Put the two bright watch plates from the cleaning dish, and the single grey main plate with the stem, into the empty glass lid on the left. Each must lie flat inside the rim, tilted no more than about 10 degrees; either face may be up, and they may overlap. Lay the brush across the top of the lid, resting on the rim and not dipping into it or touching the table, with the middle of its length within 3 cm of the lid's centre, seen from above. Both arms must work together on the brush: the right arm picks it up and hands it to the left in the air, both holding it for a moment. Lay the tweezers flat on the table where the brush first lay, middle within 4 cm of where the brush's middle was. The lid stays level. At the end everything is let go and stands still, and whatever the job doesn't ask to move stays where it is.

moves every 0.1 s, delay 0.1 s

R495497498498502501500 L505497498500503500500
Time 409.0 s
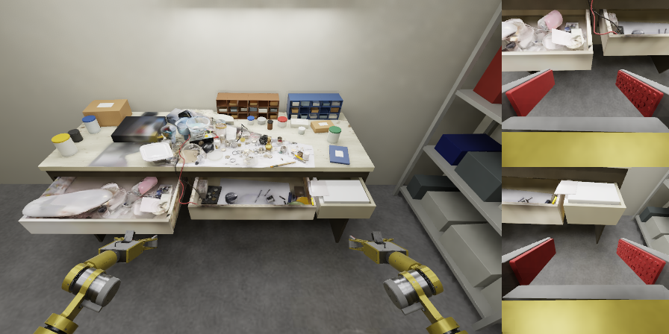C541 R604701377503567574600497498084e607643236 L396702380503567574600501496085e385643239 E500541

R491497494496503501500 L508493496499505500500
R478491491493506503500e494500512 L518487490499511502500
R470486487490510505500e489500521 L527480486499517502500
R458478485487512506500 L537475480497523502500
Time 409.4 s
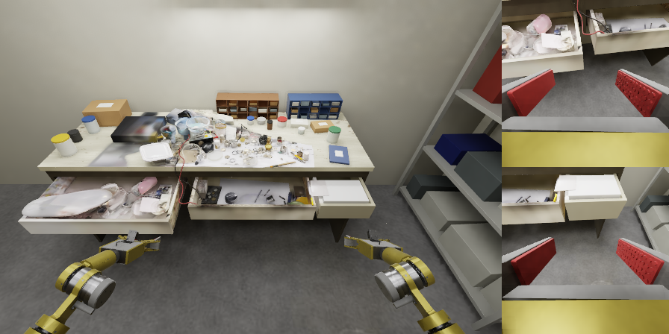C541 R598698374506573568599501490084e602643241 L403698377512568572598502482084e378642239 E500541

R448474480483516507500 L544469477497527503500
R441469482483516509500e451486551 L547466476497529504500
R440469482484516509500e460479552 L548466476497530504500
R443469481483516507500 L548465477498529503500
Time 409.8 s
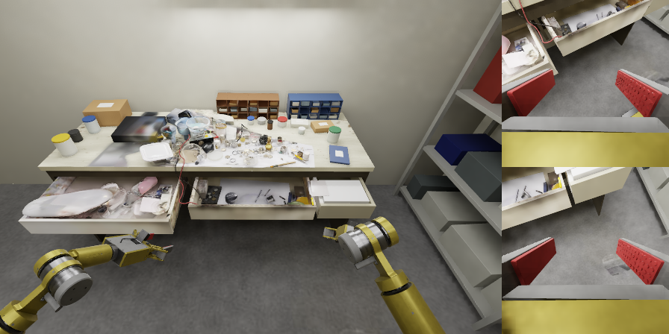C541 R576687366510589545593507465084e584639259 L423686365536573557582504443084e358634248 E500541

R440468480482517508500 L548465477498529503500
R441468480483517509500e487464556 L549465477497530504500
R446469481483515508500e501462555 L549463477497530504500
R458475485486512505500 L548463479498529503500
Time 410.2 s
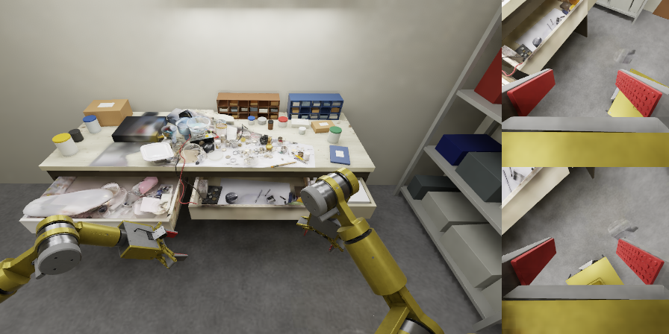C541 R549674356505599516579506439084e571625281 L445673352554578531546504411084e349622270 E500541

R468479489489509504500 L549464480498528502500
R477486492493506503500 L541468484498523502500e521473550
R488492496496504501500 L534473487499519501500e522476541
R495497496497502501500 L523481492500513501500
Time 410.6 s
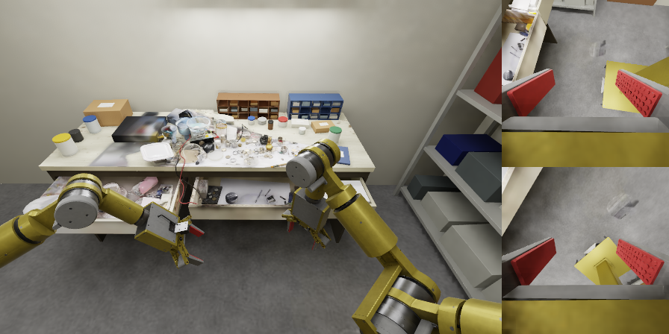C541 R537666352500600502570502428084e571614294 L464660342558581505508501400084e356611292 E500541

L515487496500507501500
R501501499e513499507 L507493499500503500500
R501501499e513499507 L502496501
R504501500 L501498501
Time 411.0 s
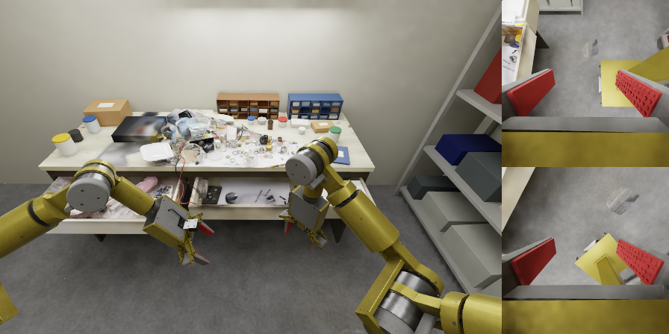C541 R535666352499600500569501428084e573612296 L469656340557582499498500400084e361608299 E500541

R500501498 L501498500
L500498500
hold
hold
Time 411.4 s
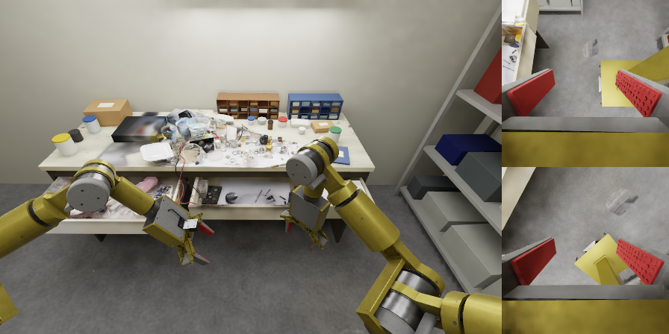C541 R536666351499600500569500428084e573612296 L469656340557582499498500400084e361608299 E500541

B504502500
B509504500
B513506500
B516508500
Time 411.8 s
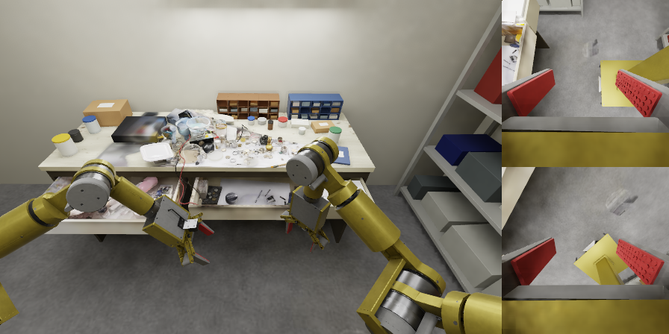C541 R536666352499600500569500428084e574612297 L469656341557582499498500400084e361608299 E500541

B517509500
B517509500
B518509500
B518509500
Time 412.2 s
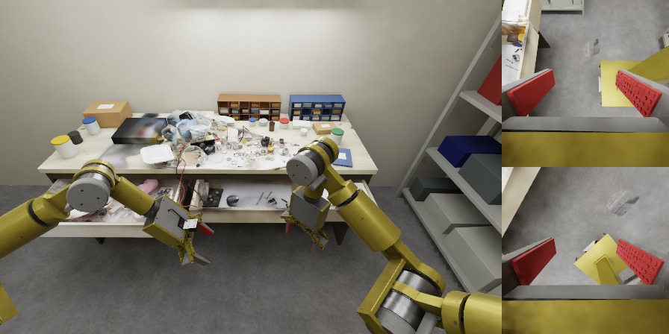C541 R538668354499600500570500429084e577614300 L472658342557582500499500400084e364609299 E500541

B518509500
B517509500
B517508500
B517508500
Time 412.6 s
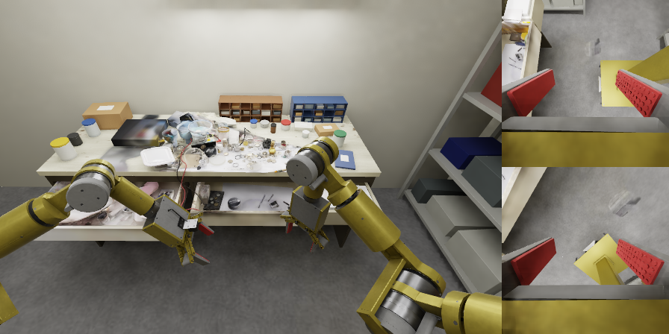C541 R538666352499600500570500428084e576613298 L471656341557582500499500400084e363608299 E500541

B517508500
B517509500
B517509500
B517509500
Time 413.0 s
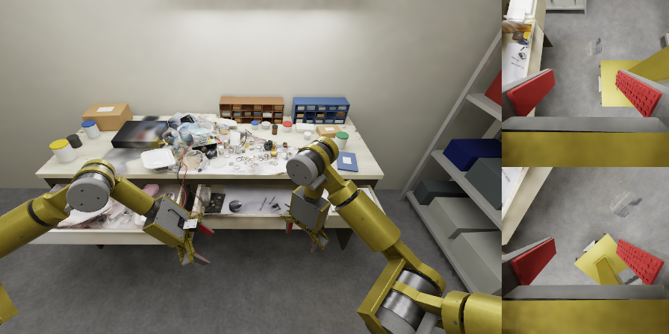C541 R536667355499600500569500427084e574613300 L469657344557582499497500400084e361608303 E500541

B517509500
B517509500
B518509500
B518509500
